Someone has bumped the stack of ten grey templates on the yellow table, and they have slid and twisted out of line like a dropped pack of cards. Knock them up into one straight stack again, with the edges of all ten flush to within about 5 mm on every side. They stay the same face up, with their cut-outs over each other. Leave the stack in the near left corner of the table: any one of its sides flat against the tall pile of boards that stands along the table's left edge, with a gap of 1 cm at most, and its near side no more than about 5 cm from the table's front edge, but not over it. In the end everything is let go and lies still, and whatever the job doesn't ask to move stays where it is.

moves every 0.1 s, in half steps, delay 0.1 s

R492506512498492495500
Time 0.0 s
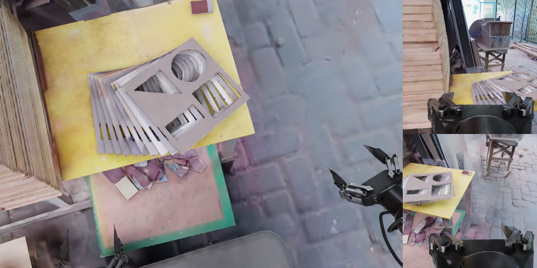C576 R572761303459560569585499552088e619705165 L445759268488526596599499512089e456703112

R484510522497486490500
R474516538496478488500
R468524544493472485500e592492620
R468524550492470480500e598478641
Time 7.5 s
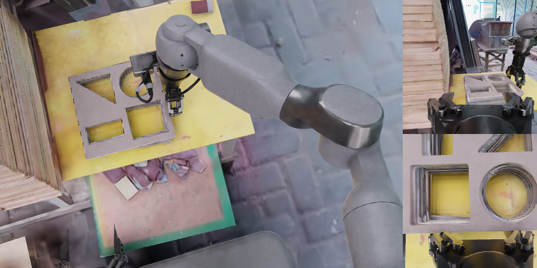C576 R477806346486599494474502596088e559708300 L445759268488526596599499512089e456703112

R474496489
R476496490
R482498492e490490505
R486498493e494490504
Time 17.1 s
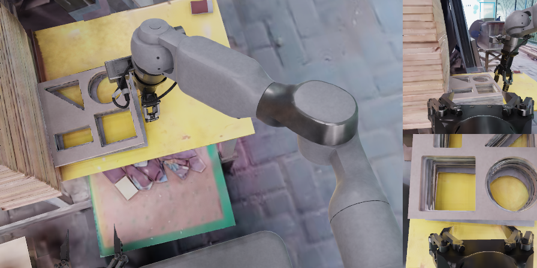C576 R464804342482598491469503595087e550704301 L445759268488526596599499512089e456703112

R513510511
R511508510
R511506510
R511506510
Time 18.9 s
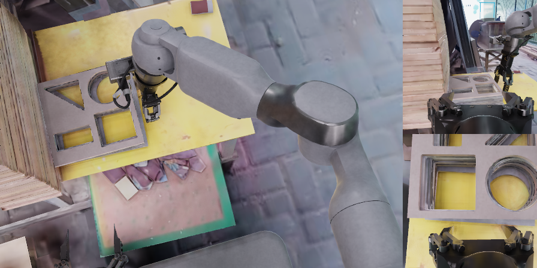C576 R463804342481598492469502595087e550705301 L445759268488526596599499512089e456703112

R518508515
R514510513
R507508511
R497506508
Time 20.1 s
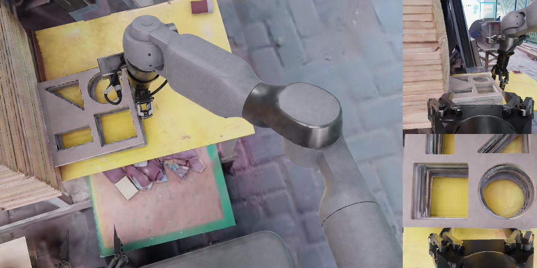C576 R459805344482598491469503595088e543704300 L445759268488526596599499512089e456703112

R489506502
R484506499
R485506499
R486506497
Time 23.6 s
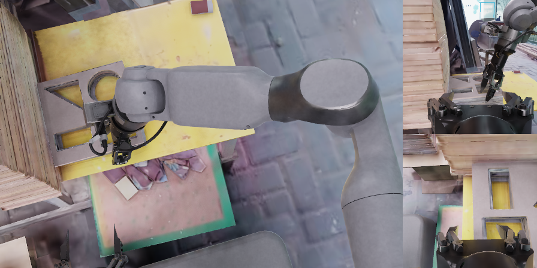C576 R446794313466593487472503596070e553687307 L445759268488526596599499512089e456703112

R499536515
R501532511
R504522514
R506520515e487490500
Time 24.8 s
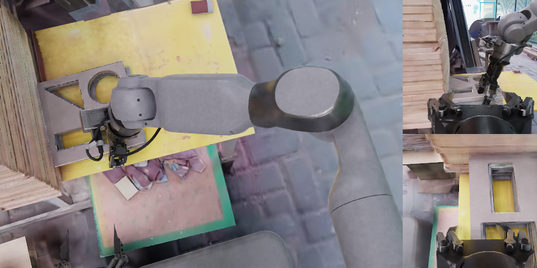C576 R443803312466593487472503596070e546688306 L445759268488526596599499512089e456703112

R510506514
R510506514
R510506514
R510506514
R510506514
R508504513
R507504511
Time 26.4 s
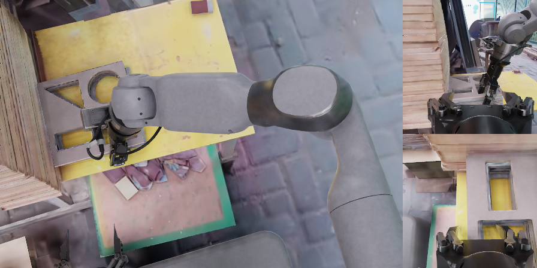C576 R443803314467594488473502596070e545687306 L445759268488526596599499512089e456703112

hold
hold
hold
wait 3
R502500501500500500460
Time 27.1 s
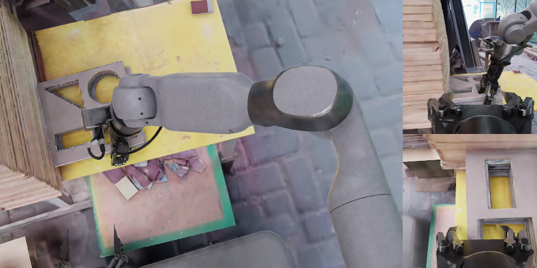C576 R444804314467594489473502596070e546687306 L445759268488526596599499512089e456703112

R506500502500500500460
R508500494500500500460
R506498487500500500461
R505498485500500500472
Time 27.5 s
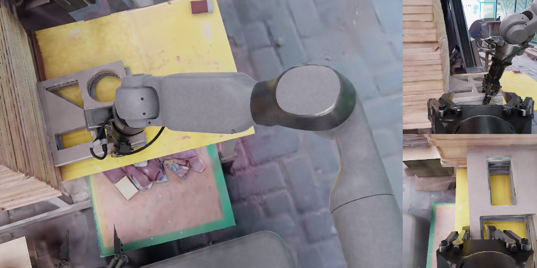C576 R445804314467594489473502596015e547687306 L445759268488526596599499512089e456703112

R502498488497500501486
R503498486497498501486e497484503
R504498482498498499486e497482503
R506498481
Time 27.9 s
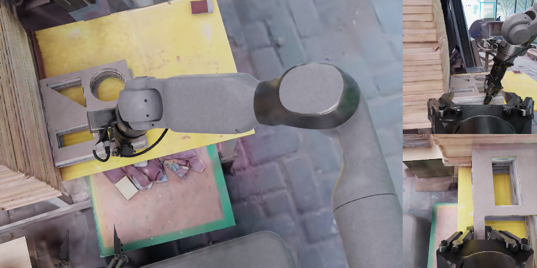C576 R447804313467594489474502596015e548686307 L445759268488526596599499512089e456703112

R503498480
R499498483
R498498487
R497496490
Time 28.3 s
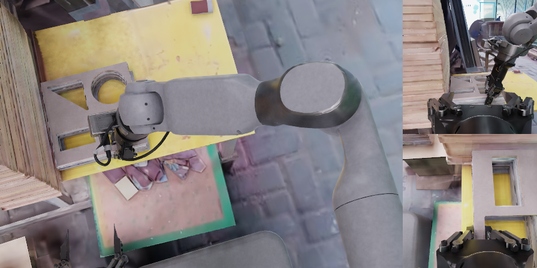C576 R447804312467594490473501596015e548685307 L445759268488526596599499512089e456703112

R497496490
R499498489
R499498491
R497498490
R497498490
R499498491
R499498491
R499498491
R497498490
R496498492
R498498495
R498498495
R498498495
R498498495
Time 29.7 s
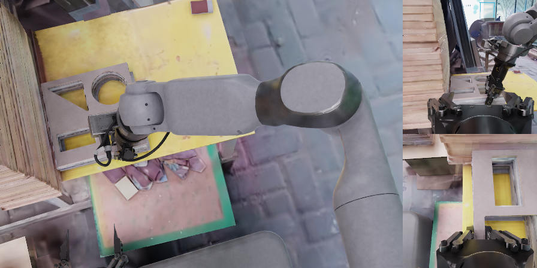C576 R447804311467594489473502596015e548685307 L445759268488526596599499512089e456703112

R498498495
R499498497
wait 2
R499496497499500502536
R501494498499500502536
R503484503503494499530
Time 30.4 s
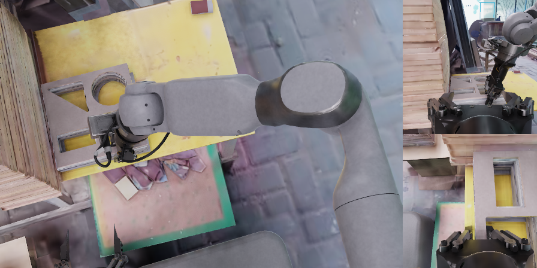C576 R447803309467593487472503596039e548684307 L445759268488526596599499512089e456703112

R508476513508490496511
R511458517512480496500
R516446510513470494500
R517440518516466495500
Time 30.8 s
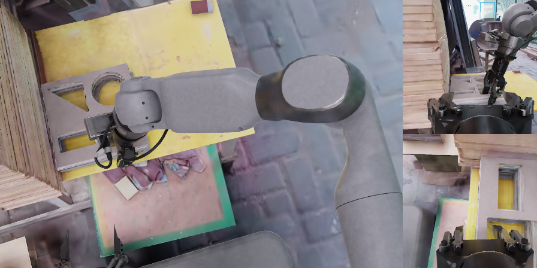C576 R449795310472595488458499591049e547676308 L445759268488526596599499512089e456703112

R518442521517466493500
R519462524515466493500
R514478526517466493500
R517492531517466493500
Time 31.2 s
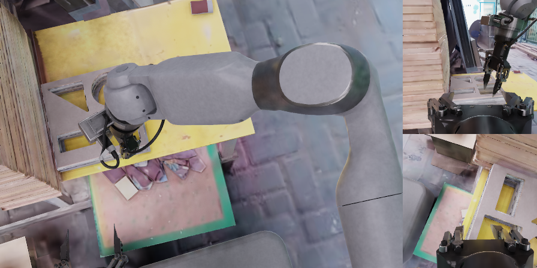C576 R453786313479597492436492577049e544665307 L445759268488526596599499512089e456703112

R514494532517466493500e492494497
R515498537517468493500e500506500
R512500534515468494500
R513500536515468494500
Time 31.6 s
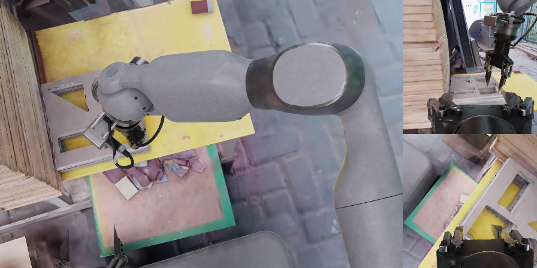C576 R456786318485599498418489556049e542663307 L445759268488526596599499512089e456703112

R512500538515466493500e500508500
R514500539515466493500e508516503
R510502533514468496500
R512502534514468496500
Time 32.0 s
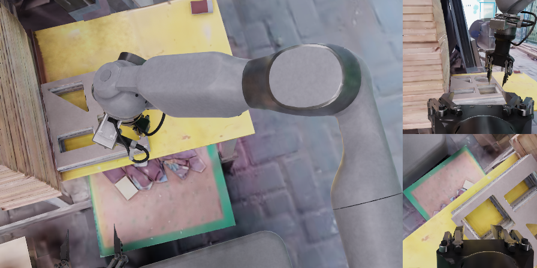C576 R459786324490599505406489531049e541663307 L445759268488526596599499512089e456703112

R514504534515468494500e508510503
R509508529515466493500e509522503
R506514521513466494500
R503534522514468496500
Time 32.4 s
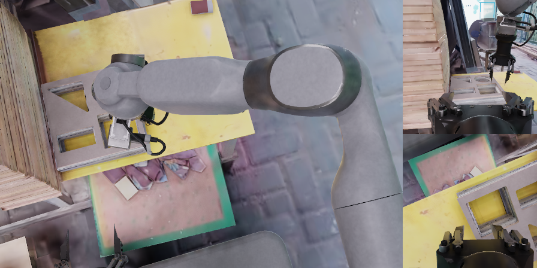C576 R461787329494599513400493505049e542666307 L445759268488526596599499512089e456703112

R500550523514470496500e497546501
R502542513508482496500e508554503
R498534506503488499500
R495530513506488500500
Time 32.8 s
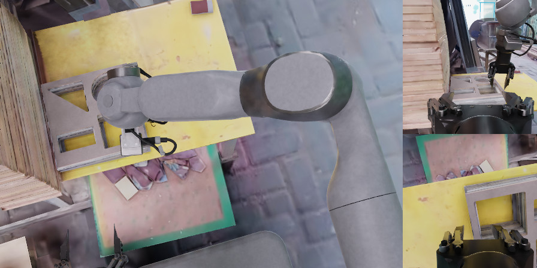C576 R461795332494598519401496488049e541672307 L445759268488526596599499512089e456703112

R496532511507488498500e504540499
R498528506505490498500e511546499
R499522504502494501500
R499512508
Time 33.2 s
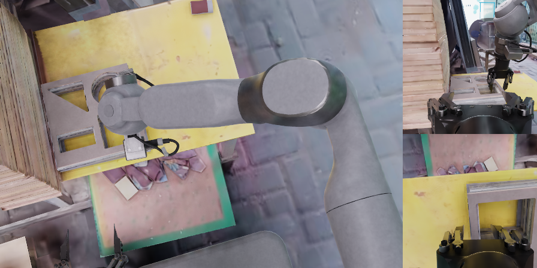C576 R461800332494597522402498479049e541678306 L445759268488526596599499512089e456703112

R499510508502498501500
R499512508502496501500e513532498
R498516506502494501500e517540499
R501516504500496500500
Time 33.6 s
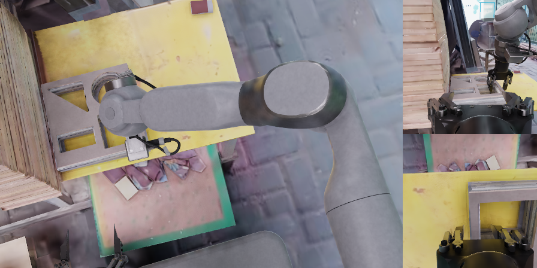C576 R461802333493597523403499476049e542681306 L445759268488526596599499512089e456703112

R500514506502496501500
R499510508
R499508502e509522499
R499502504e509520499
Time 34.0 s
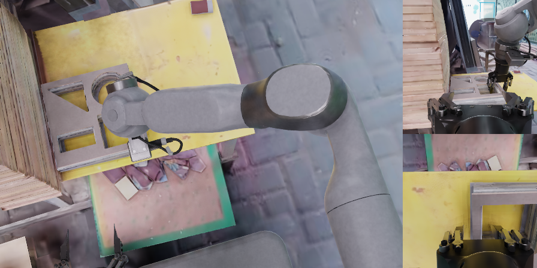C576 R461804334493597524404500473049e543684306 L445759268488526596599499512089e456703112

hold
R502502507
R502502507
R502502505
R502502505
R502502507
R502502507
R501502504
R501502504
R501502504
R501502504
R501502504500500500460
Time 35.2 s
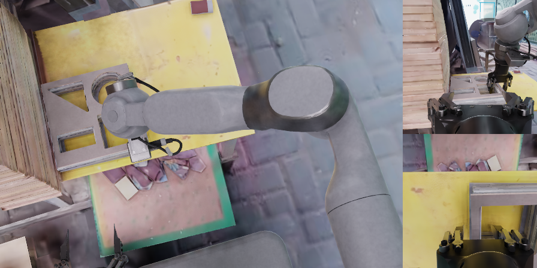C576 R461804333493597524404499473049e544686306 L445759268488526596599499512089e456703112

R501500504500500500460
R501500504500500500462
R497500501499500502481
R496500501499500502490
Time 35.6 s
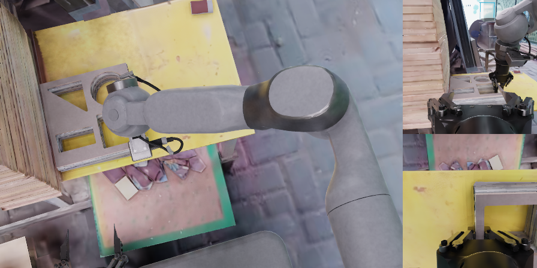C576 R462804334494597524404500474011e544686306 L445759268488526596599499512089e456703112

R494498500499500502490
R494498500501500503490
R491498501
R485498501
R482498502
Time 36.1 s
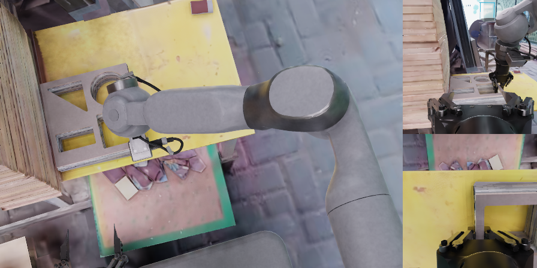C576 R461804334494597524403500474011e544687306 L445759268488526596599499512089e456703112

R480498502e496524494
R485498501e500524494
R490500499
R490498499
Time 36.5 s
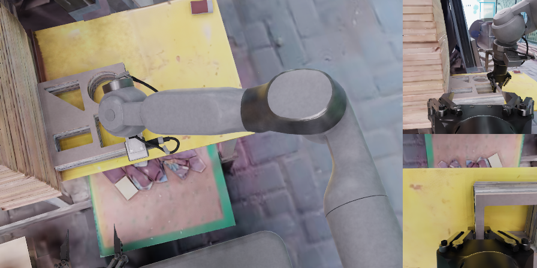C576 R460804335494597525404501474011e543689305 L445759268488526596599499512089e456703112

R490498499
R490498499
R490498499
R490498499
R490498499
R490498499
R490498499
R490498499
R490498499
R490498499
R490496499499500502540
R491492497499500502540
R496478494499500502540
R503466492500500500523e523502506
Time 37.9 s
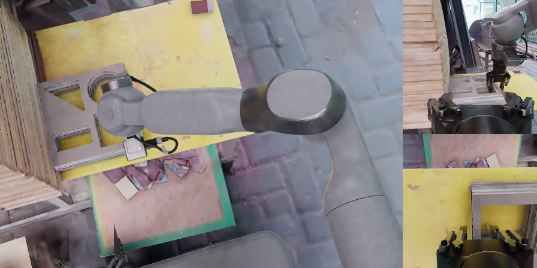C576 R459803334493597524404500474049e544688305 L445759268488526596599499512089e456703112

R506442489500500500510e535494508
R505428479
R508416475
R514414477
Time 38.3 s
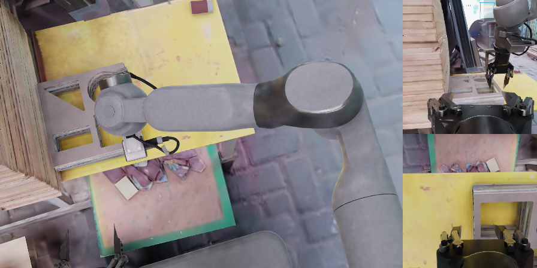C576 R461789331494597524403500474059e550685307 L445759268488526596599499512089e456703112

R524418472e547470510
R529420470e550468509
R522440474
R514456484
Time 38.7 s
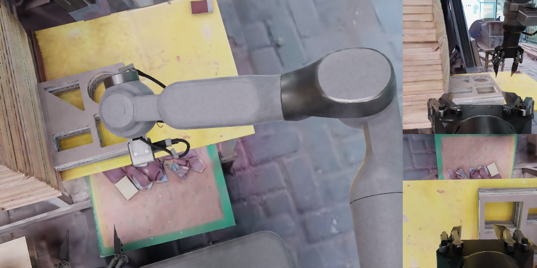C576 R466774326494597524403500474059e558679309 L445759268488526596599499512089e456703112

R509480492
R503492499
hold
hold
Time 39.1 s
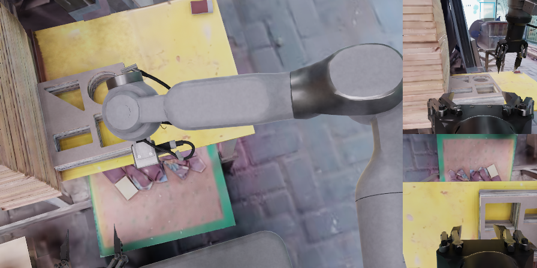C576 R467772324493597524404500473059e560676309 L445759268488526596599499512089e456703112

hold
hold
hold
hold
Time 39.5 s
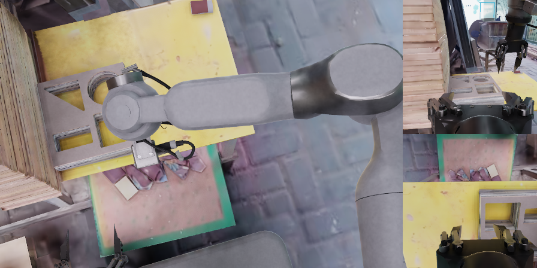C576 R468772324493597524404500474059e560676309 L445759268488526596599499512089e456703112

hold
hold
hold
hold
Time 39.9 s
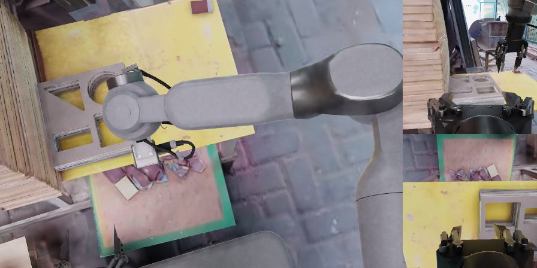C576 R468772325493597524404500474059e560676309 L445759268488526596599499512089e456703112

hold
hold
hold
hold
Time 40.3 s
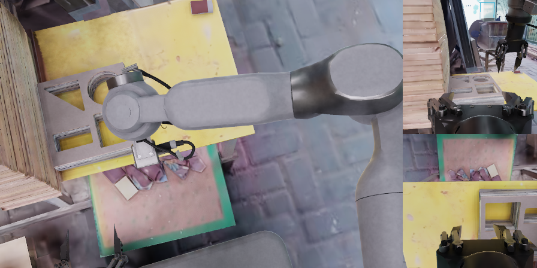C576 R468772325493597524404500474059e560676309 L445759268488526596599499512089e456703112

done
